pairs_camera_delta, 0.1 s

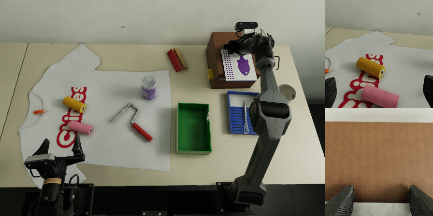R 327 -269 917, -5 -24 97, 100 -2 5, 62. L -340 112 699, -12 -79 60, 99 -13 2, 100. Camera 874, 3 -39 -92

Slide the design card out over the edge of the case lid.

R: position x=+5 y=+14 z=+0 rotation rx=-2.5 ry=+0.6 rz=+0.2 grip=-1 | L: position x=+0 y=+0 z=+0
